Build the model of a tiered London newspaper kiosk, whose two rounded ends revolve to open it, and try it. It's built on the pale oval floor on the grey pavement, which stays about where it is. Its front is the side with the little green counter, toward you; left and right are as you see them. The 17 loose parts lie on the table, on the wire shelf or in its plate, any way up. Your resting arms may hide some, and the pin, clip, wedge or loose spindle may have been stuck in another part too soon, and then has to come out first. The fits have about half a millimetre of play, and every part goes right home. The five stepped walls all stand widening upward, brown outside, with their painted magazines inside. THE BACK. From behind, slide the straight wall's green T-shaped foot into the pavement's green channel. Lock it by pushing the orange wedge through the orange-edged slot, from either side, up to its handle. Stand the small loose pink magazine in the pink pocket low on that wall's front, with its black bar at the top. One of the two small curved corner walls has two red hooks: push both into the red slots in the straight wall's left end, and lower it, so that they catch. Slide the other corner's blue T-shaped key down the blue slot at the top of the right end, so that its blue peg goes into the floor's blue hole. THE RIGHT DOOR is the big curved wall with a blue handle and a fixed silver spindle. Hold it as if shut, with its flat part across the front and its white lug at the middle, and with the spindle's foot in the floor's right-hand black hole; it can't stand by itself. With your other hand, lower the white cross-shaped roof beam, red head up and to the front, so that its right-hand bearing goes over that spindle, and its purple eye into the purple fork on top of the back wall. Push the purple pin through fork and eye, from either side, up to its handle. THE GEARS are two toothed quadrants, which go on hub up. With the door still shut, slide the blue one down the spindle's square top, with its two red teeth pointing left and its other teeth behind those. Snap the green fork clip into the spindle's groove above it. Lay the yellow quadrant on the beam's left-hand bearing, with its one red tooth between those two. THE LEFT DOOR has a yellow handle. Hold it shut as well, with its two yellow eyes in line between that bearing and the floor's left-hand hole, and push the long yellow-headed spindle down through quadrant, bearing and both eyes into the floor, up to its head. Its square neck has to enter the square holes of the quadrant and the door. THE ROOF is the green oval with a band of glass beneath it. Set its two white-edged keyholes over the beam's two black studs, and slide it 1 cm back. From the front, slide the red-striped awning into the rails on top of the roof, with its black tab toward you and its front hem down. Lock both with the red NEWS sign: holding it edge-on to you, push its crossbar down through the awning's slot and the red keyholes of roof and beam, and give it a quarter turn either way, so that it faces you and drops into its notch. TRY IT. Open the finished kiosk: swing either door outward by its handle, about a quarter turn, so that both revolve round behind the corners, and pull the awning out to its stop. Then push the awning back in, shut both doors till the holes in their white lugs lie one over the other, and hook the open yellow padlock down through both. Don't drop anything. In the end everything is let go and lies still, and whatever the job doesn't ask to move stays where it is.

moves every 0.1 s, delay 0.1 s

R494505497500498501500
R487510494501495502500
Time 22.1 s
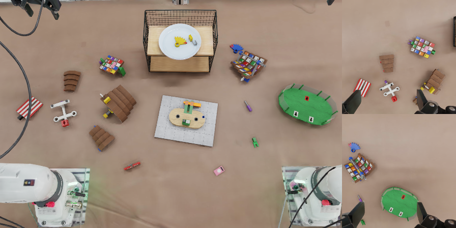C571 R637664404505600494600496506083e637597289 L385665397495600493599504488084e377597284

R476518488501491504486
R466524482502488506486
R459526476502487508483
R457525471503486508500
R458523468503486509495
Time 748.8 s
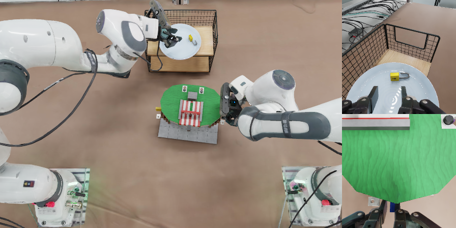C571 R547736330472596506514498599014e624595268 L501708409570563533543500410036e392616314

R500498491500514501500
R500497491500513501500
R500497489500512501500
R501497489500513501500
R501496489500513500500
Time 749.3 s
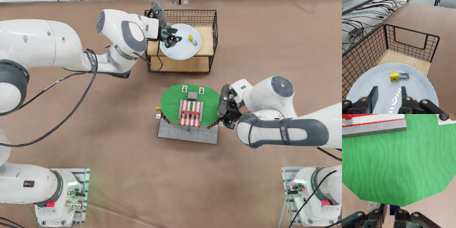C571 R545736328472596509526499596014e623595267 L501707409570563533543500410036e392616314

R501496488501514500500
R501496488501514500500
R503496490502514500500
R504495491502513499500
R505495493502513499500
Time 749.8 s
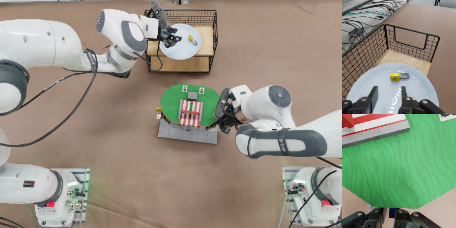C571 R542736324472595512539500592014e622595266 L501707409570563533543500410036e392616313

R507495496502510498500
R507494497502510498500
R507494496502511498500
R506494495503512498500
R506494495503512498500
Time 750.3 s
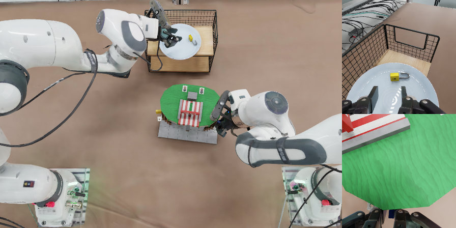C571 R540737321474595514551502586014e621595264 L501707409570564533543500410036e392616313

R506494495504513498500
R507494496504513498500
R509494499504510498500
R509494500504510498500
R508494500505511498500
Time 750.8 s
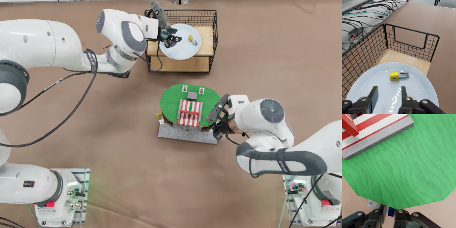C571 R538736318475595516561502579014e620595262 L501708409570564533543500410036e392615313

R506495500505512499500
R506495499506513500500
R506495499507513500500
R506496500508513500500
R508496502507510499500
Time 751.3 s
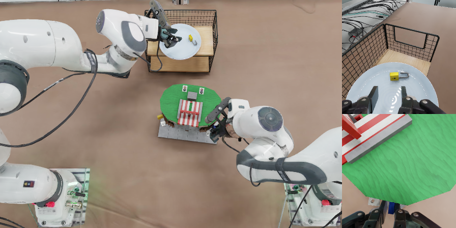C571 R536736315475594521571504570014e619596258 L501708409570564533543500410036e392615313

R508496503508510499500
R507496504508511499500
R505496504508513499500
R504497504509513499500
R503497505509514499500
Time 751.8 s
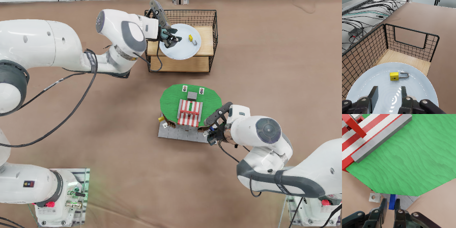C571 R534736313475593526579503561014e617597252 L501708409570564533543500410036e392615313

R502496505509514500500
R500496506509514500500
R498495506509514500500
R496495505509514500500e486524443
R494495505509514500500
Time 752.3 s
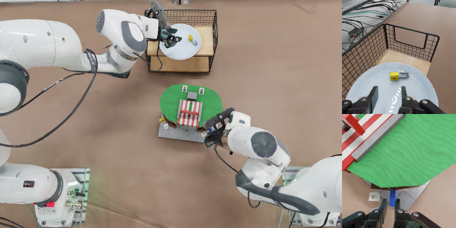C571 R533737311478592533586502551014e613600243 L501708409570564533543500410036e392615313

R494495506509515500500
R494494508509515500500
R497494510508512499500
R497494510508512499500
R496494510508513500500
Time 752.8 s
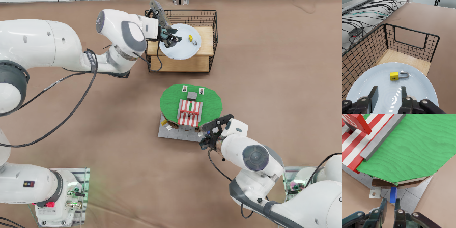C571 R530737309481590540592501540014e610606231 L501708409570564533543500410036e392615313

R493494509509514501500
R492494509509514501500
R494494509509511500500
R494494510509512500500e493539453
R494494510509513500500
